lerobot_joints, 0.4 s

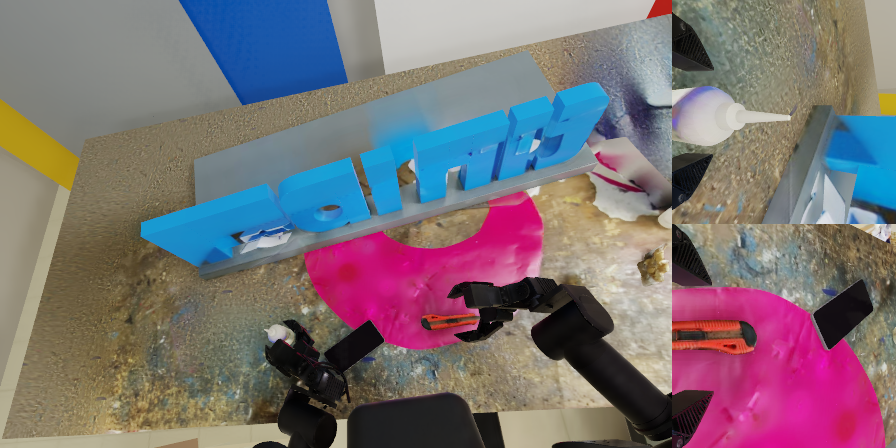R joints 0 -46 17 -126 5 33 73, 319 -115 64, -1 64 -77, 100 1 0, 90. L joints 34 17 -8 -135 35 13 72, 310 363 65, 55 66 -50, 77 -64 0, 75. Camera 146 -40 1091, 42 19 -89, -5 -97 -23
{"right_j1.pos": -0.2, "right_j2.pos": -45.6, "right_j3.pos": 17.4, "right_j4.pos": -126.5, "right_j5.pos": 5.2, "right_j6.pos": 33.2, "right_j7.pos": 72.6, "right_grip.pos": 87, "left_j1.pos": 34.0, "left_j2.pos": 17.1, "left_j3.pos": -8.2, "left_j4.pos": -134.8, "left_j5.pos": 34.9, "left_j6.pos": 12.6, "left_j7.pos": 71.9, "left_grip.pos": 73}

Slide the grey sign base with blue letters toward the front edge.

{"right_j1.pos": -0.2, "right_j2.pos": -45.6, "right_j3.pos": 17.4, "right_j4.pos": -126.5, "right_j5.pos": 5.2, "right_j6.pos": 33.2, "right_j7.pos": 72.6, "right_grip.pos": 88, "left_j1.pos": 35.3, "left_j2.pos": 17.0, "left_j3.pos": -9.9, "left_j4.pos": -137.3, "left_j5.pos": 33.5, "left_j6.pos": 12.9, "left_j7.pos": 73.8, "left_grip.pos": 100}
